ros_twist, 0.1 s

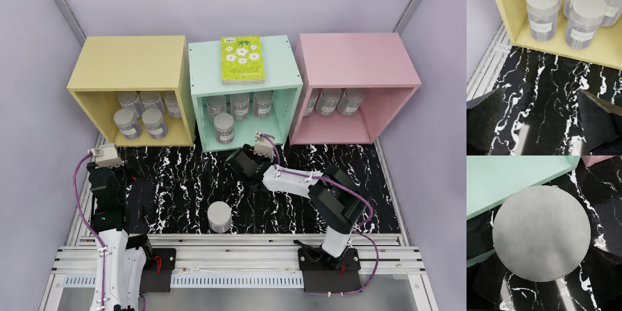R 339 -97 75, 81 -31 -51, -34 -94 3, 86. L 266 375 193, 93 24 -27, 25 -97 -1, 86. Camera -144 4 974, 49 1 -87, 0 -100 -1

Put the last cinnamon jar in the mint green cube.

right_twist: {linear: {x: 0.017, y: -0.014, z: -0.013}, angular: {x: -0.02, y: 0.02, z: -0.02}}
right_gripper: {position: 0.087}
left_twist: {linear: {x: 0.000, y: 0.000, z: 0.000}, angular: {x: 0.00, y: 0.00, z: 0.00}}
left_gripper: {position: 0.087}
